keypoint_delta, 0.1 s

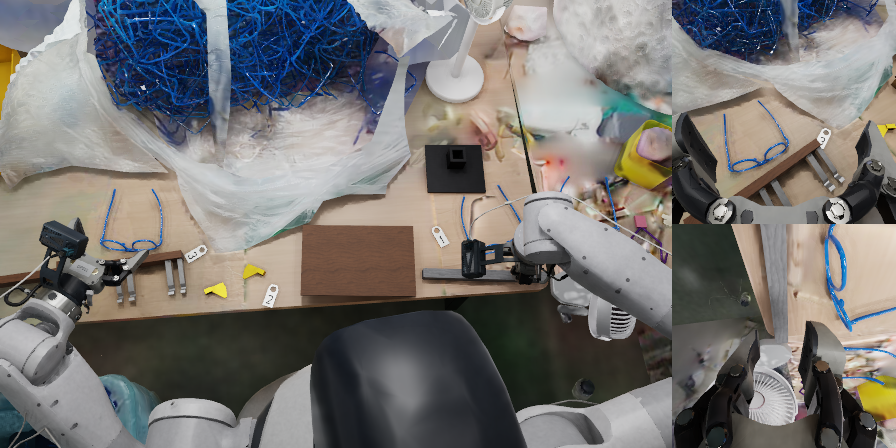R 363 1059 292, 10 100 2, 6 -3 100, 36. L -388 940 319, 39 26 88, 91 4 -41, 126. Camera 1144, 0 94 34, 100 0 0

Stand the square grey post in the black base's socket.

R490503503511498496507501488
